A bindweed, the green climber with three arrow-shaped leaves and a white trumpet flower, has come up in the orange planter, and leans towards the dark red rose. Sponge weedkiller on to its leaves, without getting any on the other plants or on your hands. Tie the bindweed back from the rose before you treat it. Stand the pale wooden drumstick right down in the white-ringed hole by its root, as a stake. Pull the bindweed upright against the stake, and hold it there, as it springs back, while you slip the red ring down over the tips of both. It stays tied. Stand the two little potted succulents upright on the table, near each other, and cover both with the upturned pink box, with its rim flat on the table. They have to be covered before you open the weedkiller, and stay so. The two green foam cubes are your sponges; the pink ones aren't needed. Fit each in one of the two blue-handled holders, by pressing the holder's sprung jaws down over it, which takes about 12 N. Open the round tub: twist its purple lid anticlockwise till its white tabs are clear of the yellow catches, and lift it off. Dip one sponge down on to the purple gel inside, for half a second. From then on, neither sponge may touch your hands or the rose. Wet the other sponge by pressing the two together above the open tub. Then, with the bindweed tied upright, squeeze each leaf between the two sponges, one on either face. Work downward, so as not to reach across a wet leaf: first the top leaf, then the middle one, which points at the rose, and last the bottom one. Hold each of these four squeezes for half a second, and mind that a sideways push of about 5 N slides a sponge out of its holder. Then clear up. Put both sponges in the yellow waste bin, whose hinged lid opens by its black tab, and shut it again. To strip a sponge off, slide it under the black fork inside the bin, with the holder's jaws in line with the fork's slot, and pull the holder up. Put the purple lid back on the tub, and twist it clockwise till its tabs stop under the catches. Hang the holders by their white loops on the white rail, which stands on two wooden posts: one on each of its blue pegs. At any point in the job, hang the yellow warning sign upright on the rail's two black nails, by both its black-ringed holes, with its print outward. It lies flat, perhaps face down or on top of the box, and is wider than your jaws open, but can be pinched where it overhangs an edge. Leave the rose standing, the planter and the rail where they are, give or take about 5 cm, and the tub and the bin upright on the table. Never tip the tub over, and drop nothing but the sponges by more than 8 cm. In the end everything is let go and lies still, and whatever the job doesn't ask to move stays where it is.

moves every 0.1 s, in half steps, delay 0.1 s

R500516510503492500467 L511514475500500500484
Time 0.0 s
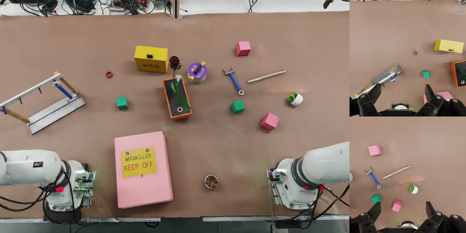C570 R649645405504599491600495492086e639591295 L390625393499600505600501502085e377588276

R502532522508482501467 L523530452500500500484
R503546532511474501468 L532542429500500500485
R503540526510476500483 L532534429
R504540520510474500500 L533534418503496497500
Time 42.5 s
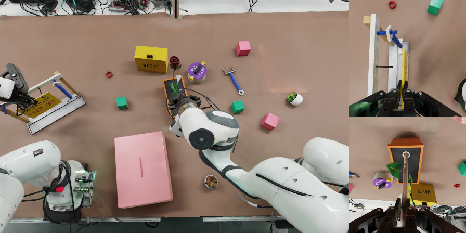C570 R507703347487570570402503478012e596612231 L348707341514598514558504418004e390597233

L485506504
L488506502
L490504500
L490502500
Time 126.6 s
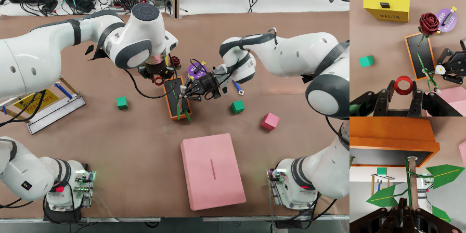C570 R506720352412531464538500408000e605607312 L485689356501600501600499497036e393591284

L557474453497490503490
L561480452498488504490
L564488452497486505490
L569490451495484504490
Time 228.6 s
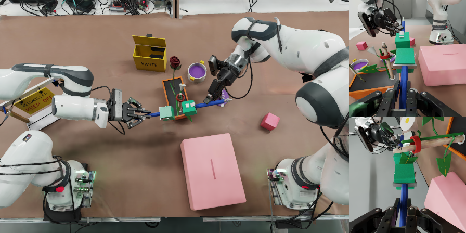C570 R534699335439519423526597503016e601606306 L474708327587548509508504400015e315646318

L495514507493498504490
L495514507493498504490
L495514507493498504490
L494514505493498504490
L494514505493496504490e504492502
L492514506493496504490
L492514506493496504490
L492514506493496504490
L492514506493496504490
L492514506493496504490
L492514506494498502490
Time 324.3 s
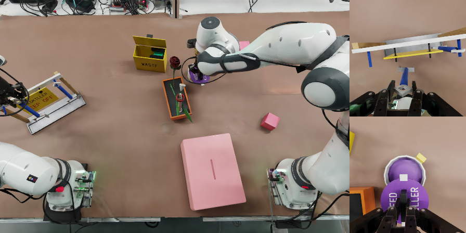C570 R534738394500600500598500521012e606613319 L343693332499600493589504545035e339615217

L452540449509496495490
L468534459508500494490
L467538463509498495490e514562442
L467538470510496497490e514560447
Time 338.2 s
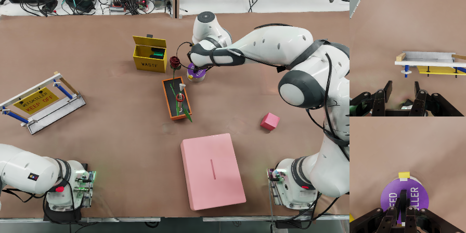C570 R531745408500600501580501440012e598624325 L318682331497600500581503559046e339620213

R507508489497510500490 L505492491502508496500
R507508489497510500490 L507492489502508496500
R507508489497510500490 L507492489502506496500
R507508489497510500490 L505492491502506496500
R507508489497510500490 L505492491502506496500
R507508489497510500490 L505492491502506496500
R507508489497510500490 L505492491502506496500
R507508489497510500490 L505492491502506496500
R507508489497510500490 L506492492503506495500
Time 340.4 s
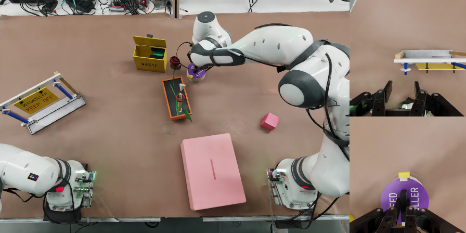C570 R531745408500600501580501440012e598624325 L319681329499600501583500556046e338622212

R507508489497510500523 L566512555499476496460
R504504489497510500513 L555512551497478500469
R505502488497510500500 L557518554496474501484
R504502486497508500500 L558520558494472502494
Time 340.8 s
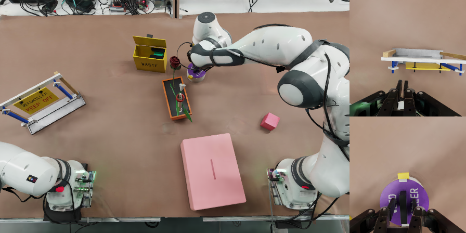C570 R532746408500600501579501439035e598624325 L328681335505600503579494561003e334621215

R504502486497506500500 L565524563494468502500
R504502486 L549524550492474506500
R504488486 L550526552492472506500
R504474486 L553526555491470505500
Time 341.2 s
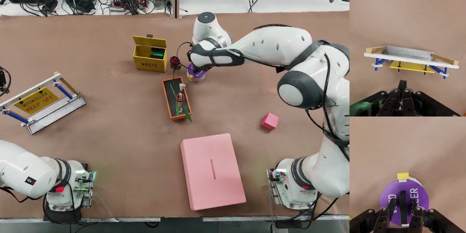C570 R532746408500600501579501439035e598624325 L338682342508600503572492569000e333617220

R504460486 L562526563494468502500
R504458486 L548526551494474505500
R504438486 L547526554494474505500
R504418486 L553526558494470505500
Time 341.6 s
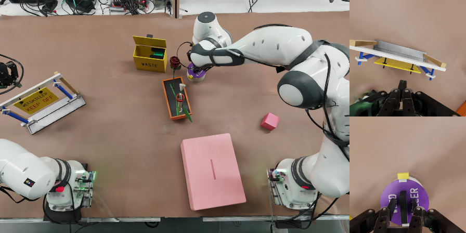C570 R532745408500600501579501439035e598624324 L347683349511599503564491576000e333612227

R504402486 L559526565494468502500
R504410486 L545526554494472505500
R503408485 L546528558494472505500
R504410483 L549526563494470505500
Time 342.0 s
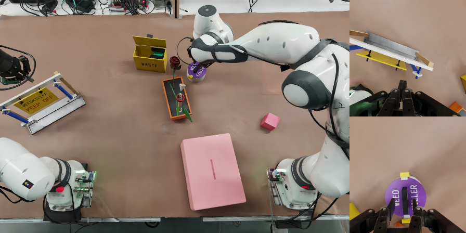C570 R532737409500600501579501439035e599621323 L357684356513599504555489583000e334607234

R504406483 L556524571495468504500
R504420483 L541524559495472507500
R503438485 L542526564495472507500
R503458485 L546528565497470505500
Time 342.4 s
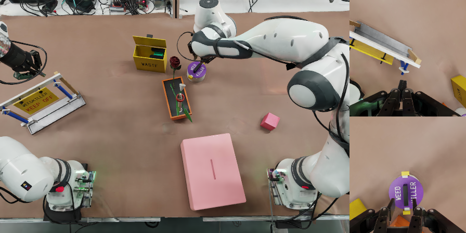C570 R532728409500600501579500439035e601618321 L367685363516599506546488588000e336602241

R503470485 L556528573498468504500
R503474485 L540528561497472505500
R503474485 L542530564495472507500
R503474487 L546532568497470505500
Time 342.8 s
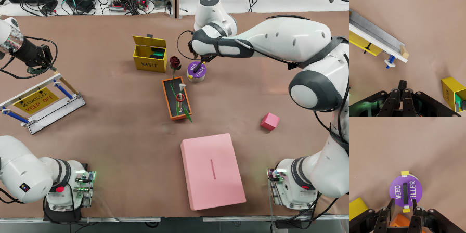C570 R532727408500600500578500438035e601617320 L376686370518598508536486592000e339598249

R502478490 L554532575498468504500
R502486493 L539532563498472507500
R503494495 L542534567496472508500
R503500495 L546534568498470507500
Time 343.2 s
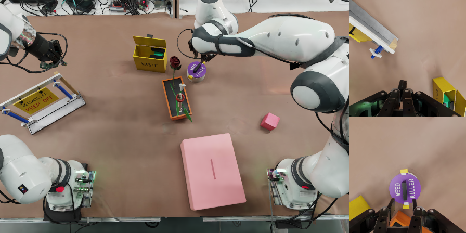C570 R532724407500600500578500437035e601615319 L385687377520598510525485596000e344594257

R503502495 L555536576499468506500
R503502495 L541536565498472507500
R503502495 L540538568499472508500
R503502495 L544540572501470507500
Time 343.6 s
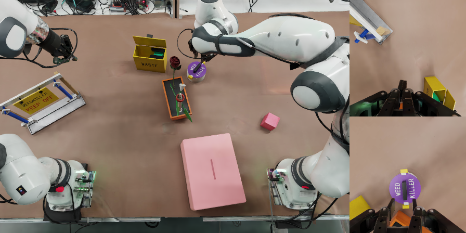C570 R532724407500600500578500437035e601615319 L395688384520597512515484598000e350592264

R503500497 L552540579501468504500
L539540566499472506500
L540542571499472508500
L544542575501470507500
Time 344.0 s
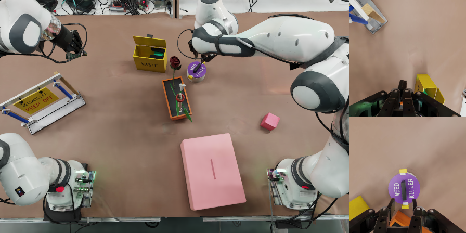C570 R532724407500600499578499437035e601615319 L404689391521596516504483599000e357590271

L553542580502466506500
L539542569501472507500
L540546571502472509500
L542546576502470509500
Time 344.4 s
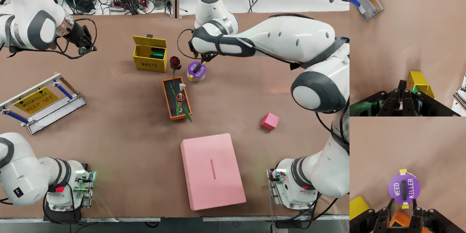C570 R532724407500600500578500437035e601615319 L413690398521596519493482598000e365589277

L550546583502468506500
L539544572502472506500
L541548575504472507500
L544550578504470507500
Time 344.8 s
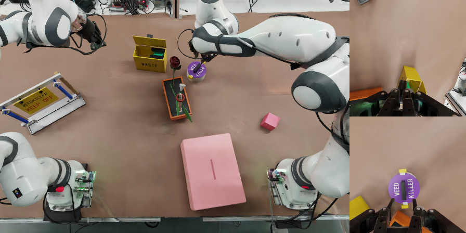C570 R532724407500600499578499437035e601615318 L423691406520595522482481597000e374589283

L550550583504466507500
L537548573504472507500
L540552576504472507500
L542552579505470506500
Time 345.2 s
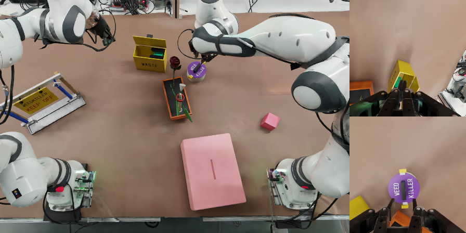C570 R532724407500600499578499437035e601615318 L432692413518595526472480594000e384591289

L550552586505468506500
L536552574505472506500
L541554578505472506500
L542556582505470506500
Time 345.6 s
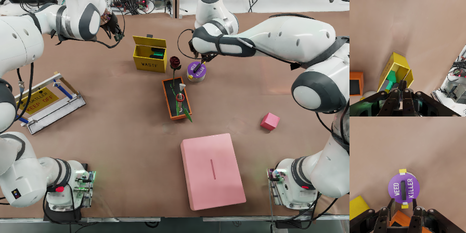C570 R532724407500600499578499437035e601615318 L441693420516594529461479590000e393594294

L546556584505468506500
L537556576505472506500
L531558573504476507500
L524556566504478507500
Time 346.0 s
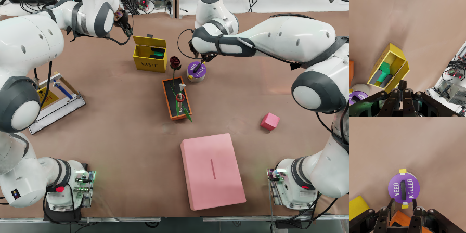C570 R532724407500600499578499437035e601615318 L450694427514593533452477585000e401598298

L517554561504478507500
L511552554502480506500
L507552546501482507500
L500552541499484506500
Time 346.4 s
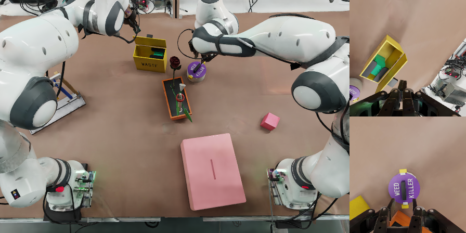C570 R532724407500600500578500437035e601615318 L456695433511593536446475581000e407602301

L495552538499486506500
L494552536499486506500
L492554535501486507500
L492554535499486508500
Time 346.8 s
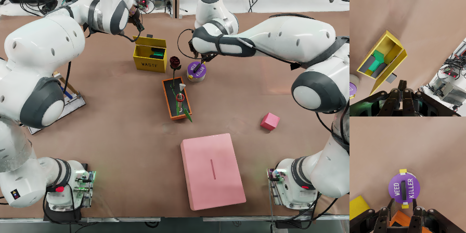C570 R532724407500600500578500437035e601615318 L459695435511592537443475579000e410604303

L490554532499488508500
L485552528499490508500
L479552528499490508500
L475552523498492507500
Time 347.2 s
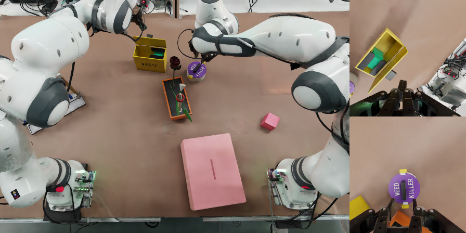C570 R532724407500600500578500437035e601615318 L461695436510592537442475577000e412606304

L474550522498492507500
L474550522498492507500
L474550522498492507500
L472550523498492507500
L472552523498492507500
L472552523498492507500
L472552523499492506500
L472552523499492506500
L477548522499492506500
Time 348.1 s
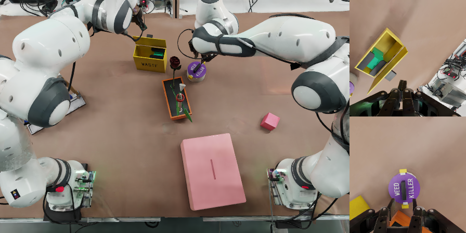C570 R532724407500600500578500437035e601615318 L461696437509593537442475577000e412606304

L481540521499494506500
L483536520501494504500
L483536520501494504500
L481536518499494506500
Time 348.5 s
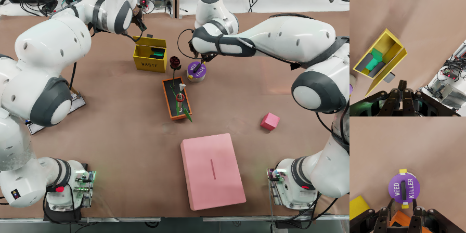C570 R532724407500600500578500437035e601615318 L461697437509593537441475577000e413607305

L481536518499494506500
L481536518499494506500
L480538517499494506500
L480538517499494506500
L484534516501496504500
L487526513
L490522513
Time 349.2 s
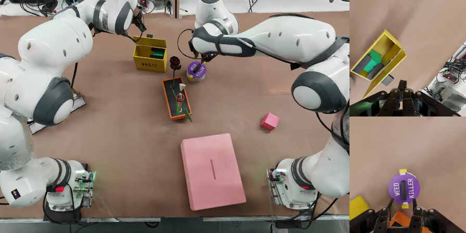C570 R532724407500600500578500437035e601615318 L460699438507593536441475576000e413608306

L489520512e515514506
L489520512
L489520512
L490520510
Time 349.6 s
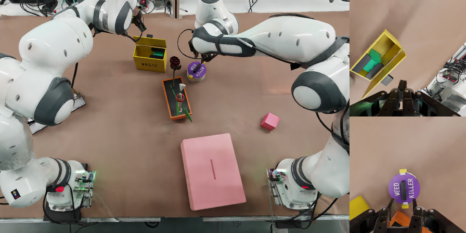C570 R532724407500600500578500437035e601615318 L459699438508593536440475576000e414608306

L492520509
L492520509
L492520509
L494520508
L496514508
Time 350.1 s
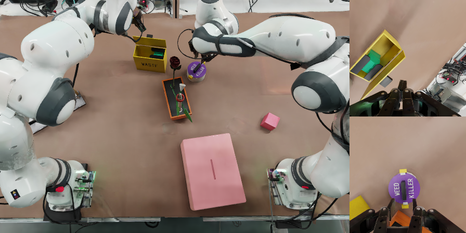C570 R532724407500600500578500437035e601615318 L459700438507593536439475575000e414609306

L498506507
L498500504
L500498503
hold
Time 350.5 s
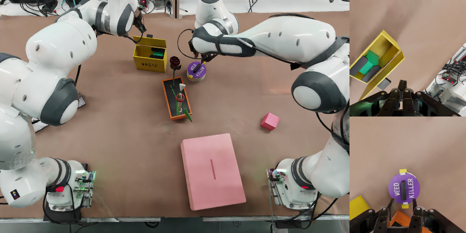C570 R532724407500600500578500437035e601615318 L458702439506593537439474575000e415610306

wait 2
L498524501
L498550501
L498568494
L494580487
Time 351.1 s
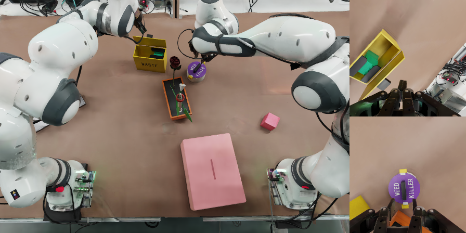C570 R532724407500600500578500437035e601615318 L459704440506593537440473575000e416611307

L492564465
L490542444
L489524426
L487514412
